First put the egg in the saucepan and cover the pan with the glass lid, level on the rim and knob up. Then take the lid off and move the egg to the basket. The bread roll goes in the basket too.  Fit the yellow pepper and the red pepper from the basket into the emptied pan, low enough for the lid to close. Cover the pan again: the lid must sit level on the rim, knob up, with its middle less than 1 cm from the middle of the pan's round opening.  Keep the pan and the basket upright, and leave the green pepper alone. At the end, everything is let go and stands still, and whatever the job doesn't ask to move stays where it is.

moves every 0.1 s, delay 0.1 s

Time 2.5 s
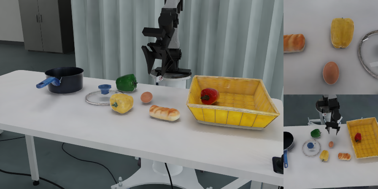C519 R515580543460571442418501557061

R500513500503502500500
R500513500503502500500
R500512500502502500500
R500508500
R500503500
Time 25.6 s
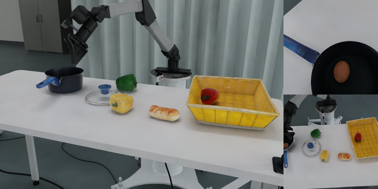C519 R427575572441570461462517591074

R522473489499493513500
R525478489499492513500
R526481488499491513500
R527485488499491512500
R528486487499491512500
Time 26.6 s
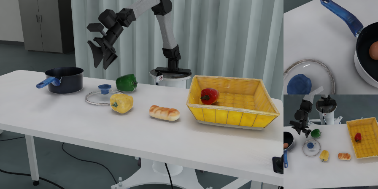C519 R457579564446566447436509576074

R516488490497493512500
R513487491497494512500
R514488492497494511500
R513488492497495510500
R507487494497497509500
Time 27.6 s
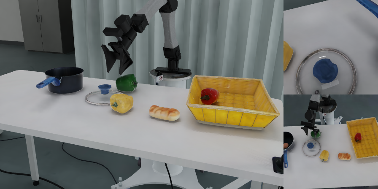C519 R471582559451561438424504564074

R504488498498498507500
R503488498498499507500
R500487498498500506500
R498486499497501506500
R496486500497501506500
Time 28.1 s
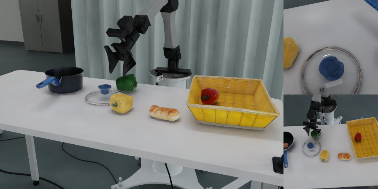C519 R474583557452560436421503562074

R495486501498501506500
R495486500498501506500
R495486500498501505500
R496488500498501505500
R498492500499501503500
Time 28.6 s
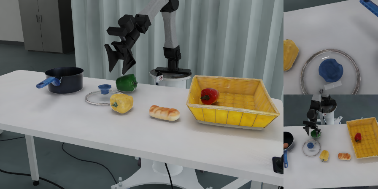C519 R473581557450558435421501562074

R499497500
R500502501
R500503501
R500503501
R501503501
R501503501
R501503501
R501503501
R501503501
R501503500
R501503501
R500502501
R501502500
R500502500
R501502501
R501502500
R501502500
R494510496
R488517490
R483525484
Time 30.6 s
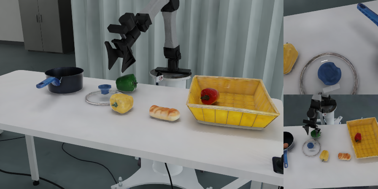C519 R473581557449557436422500562074

R479525477
R476515472496499503500
R473505468493499505500
R473500467492499506500
R474500469493499505500
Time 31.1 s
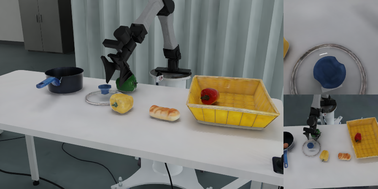C519 R470594553451562439422499562074

R477500473494499505500
R479500476494499504500
R482498480494499504500
R483497482494499504500
R486494485495499504500
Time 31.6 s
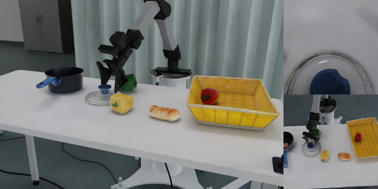C519 R465599547450561438422500562074

R486491486495499504500
R487490488495499504500
R488491489495499503500
R489492489496499503500
R489492490496499503500
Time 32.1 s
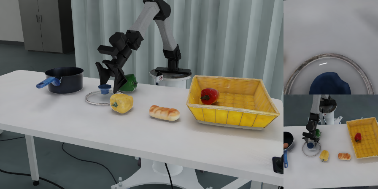C519 R464599546450560438422499562074

R490493491496499503460
R494495495497499502460
R497497497498499501460
R498497498499499500460
R498497498499500500460
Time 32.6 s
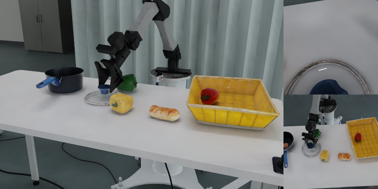C519 R462598544449557436421499562057

R499497498499500500460
R498491496
R496485493
R495473492
R495463492
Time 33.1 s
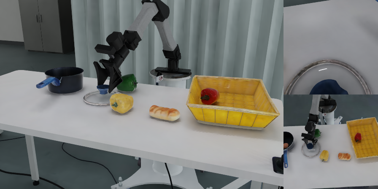C519 R461596543450558436421499561057

R499456497
R503454503
R505465507
R506470507
R504468505
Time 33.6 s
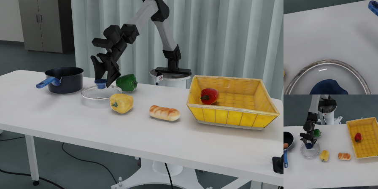C519 R460591541451560437421499561057

R502464501496500503490
R501462500495500504490
R500461499494500504490
R499463498494500504490
R499470497495500504490
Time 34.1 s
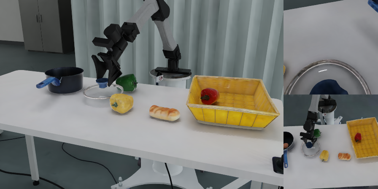C519 R461589543451561438421499561057

R499482498496500502490
R500497499
R501507500
R501509501
R500509501
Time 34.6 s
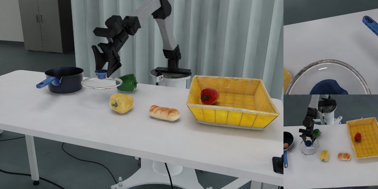C519 R460580542449556434421500561057

R500509501
R500509501
R500509501
R501509501
R501509500
R501509500
R501508500
R501508501
R501508500
R500507500
R500505500
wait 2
R499497499
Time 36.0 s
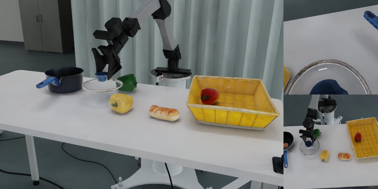C519 R461583542450557435421500561057

R499497499
R500498499
R500498499
R494487504500502500490
R488476509500503500490
R478461516500506499490
R471447521499508499490
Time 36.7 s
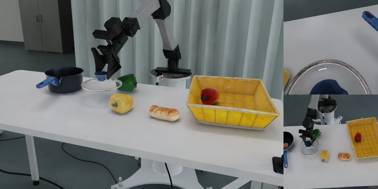C519 R459582543449558436422500562057

R465441526498509500490
R466446530499509499490
R471459532500508496490
R475469531501507495490
R481481525502506494490
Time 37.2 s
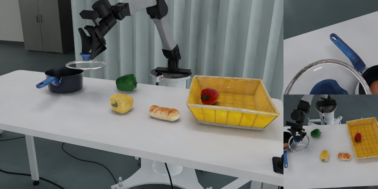C519 R443562553440553440431502572057

R481492524502506494490
R480497525503506493490
R481498524502505493490
R475496526501506495490
R473496528500507496490
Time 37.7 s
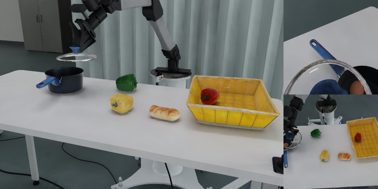C519 R431558562436555446438504578057

R473496526500507496490
R473501526500507496490
R474506525499506496490
R479508522499505496490
R484512517500504496490
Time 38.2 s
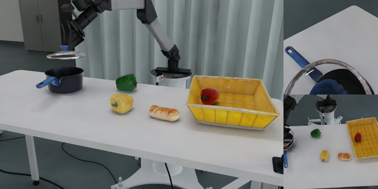C519 R418559573432556453447507584057

R489511510499503497490
R493508505
R495505502
R496503501
R496506501
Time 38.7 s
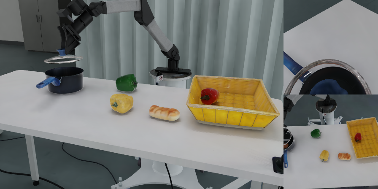C519 R413564578432558455450508586057

R497510501499501499490
R499513501
R499513500
R499512500
R498508500
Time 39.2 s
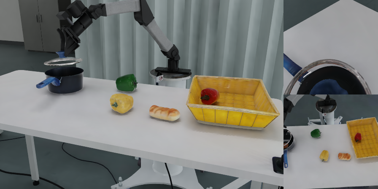C519 R413567578432558455451509587057

R499505500
hold
hold
hold
hold
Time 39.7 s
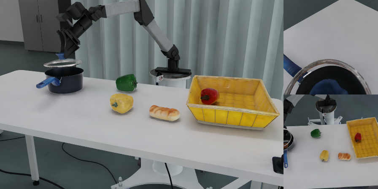C519 R412569578432558455451509587057

hold
hold
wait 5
R500502500
R500504500
R500506500
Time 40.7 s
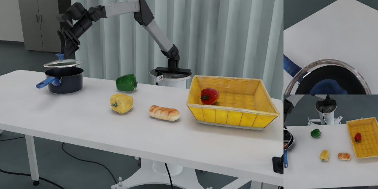C519 R412570578432558455451510587057

R500507500
R499505500
R499503499
R498500499
R498499499
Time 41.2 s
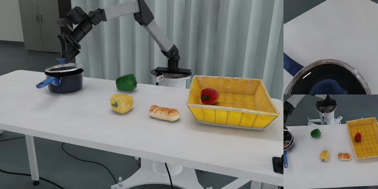C519 R413575578433560456451510587057

R498499499
R499499499
R500498499
R501500500
R502500501
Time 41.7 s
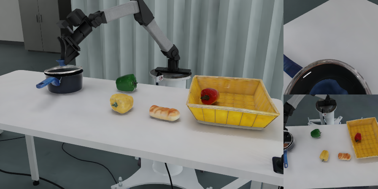C519 R412576578432558455451509587057

R504500502
R505500502
R505500502
R506500503
R506500503
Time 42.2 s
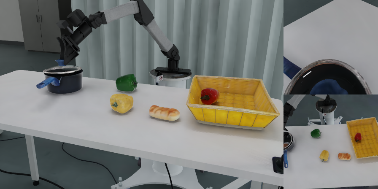C519 R411576577431556455451509587057

R506500503
R506500503502499497490
R505500503502500497490
R505500503502500497490
R505500503
R504500502
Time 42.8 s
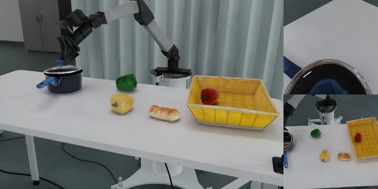C519 R412576578431557455451509587057

R503499501
hold
hold
hold
hold
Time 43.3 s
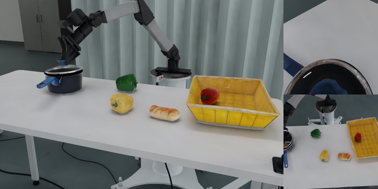C519 R413576578433559456451509587057

R497499501
R496500503
R494500504
R493500506499501502490
R492500508
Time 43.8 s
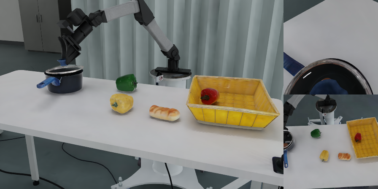C519 R413576578433560456451510587057

R491500509499502502490
R491500509
R491500508500502502490
R491501508500502502518
R491501508500502502518
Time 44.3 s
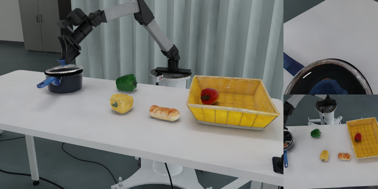C519 R413576579433560455451510586057

R491501508500502502517
R492500506500502503500
R494499502500501503500
R494500501500501503500
R494500501500501503500
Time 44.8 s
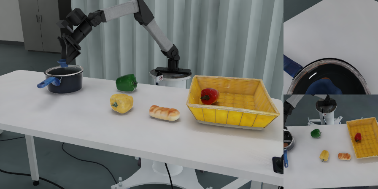C519 R412576580434560455452511587074

R501494502505501505500
R508489503509501507500
R517482507510501507500
R523475510509500506500
R523472510507499505500
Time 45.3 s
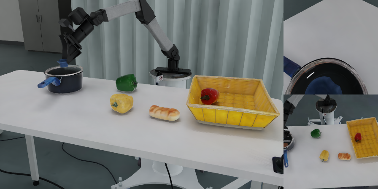C519 R414574582430559459453506588074

R522474507505498503500
R518487502504498501500
R516501499505497498500
R514511497505497496500
R514514496505497496500
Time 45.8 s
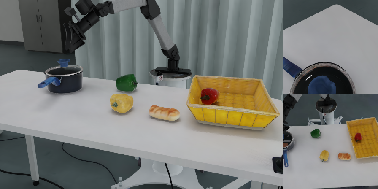C519 R416563585425554461455502589074

R514514496505497496500
R514513496505497496500
R512508496504497497500
R507503498502498498500
R503501501
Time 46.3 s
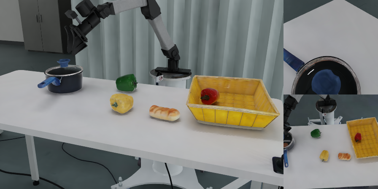C519 R419566584428557461453500588074

R501500502
hold
R499498501
R499498501
R499497500
R500497499
R500498499
R500498499
R499498500
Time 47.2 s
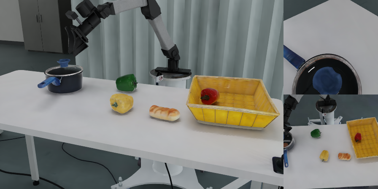C519 R420567584429559461452499588074

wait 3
R494506495499499501500
R488513491498498502500
R484518488498498502500
R480522486
R480527486
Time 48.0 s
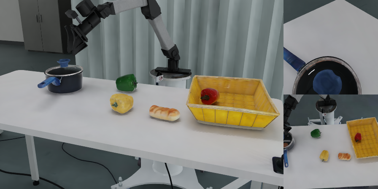C519 R419566583427557461452499588074

R481529486
R482523487
R482515487
R481511486498499503500
R484510488498499503500
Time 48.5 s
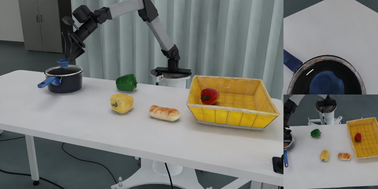C519 R416572582429558461452499588074

R484514489
R484517490
R484518489
R486516490
R488513492
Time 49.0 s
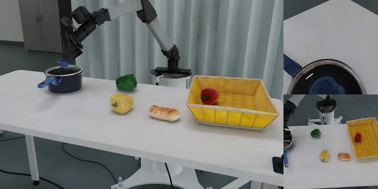C519 R414573581428557461452499588074

R488511493
R489510493
R489510492
R491510493
R495508496
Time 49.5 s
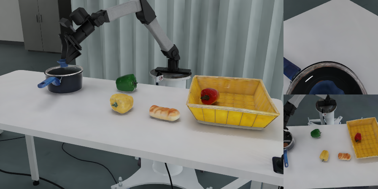C519 R412575579427556461452499588074

R498504498
R499499499
R500497499
R500498499
hold
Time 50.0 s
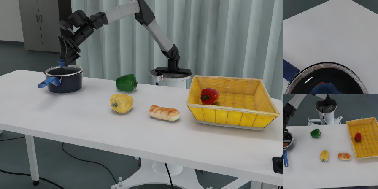C519 R411577579427556460452500588074

hold
R501500500500499499460
R501501500501499499460
R501502501501500499460
R501501501501500499460
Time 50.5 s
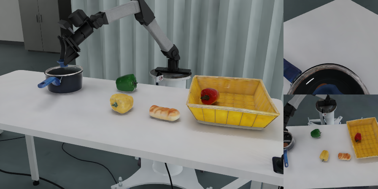C519 R411576578428556459451500587057

R502501502501501499460
R502501502501501499460
R500502500
R498502500
R498502498
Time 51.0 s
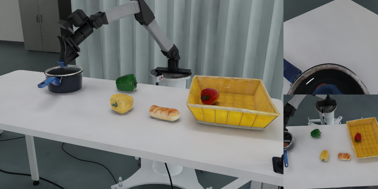C519 R411576578428556459451500587057

R497503497
R498503498
R499503498
R499503499
R499502499
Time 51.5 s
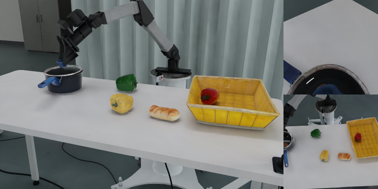C519 R410576577428556459451500587057

R499502499
R499503499
R500503499
R500503499
R500503499
R500502499
R499502500
R499502500
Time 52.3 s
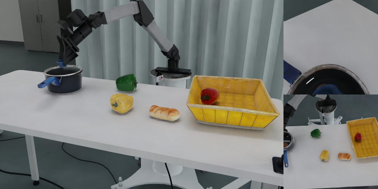C519 R410576577428557460451500587057

R499502500
R499503500
R500502500
hold
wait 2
R500501501500500500518
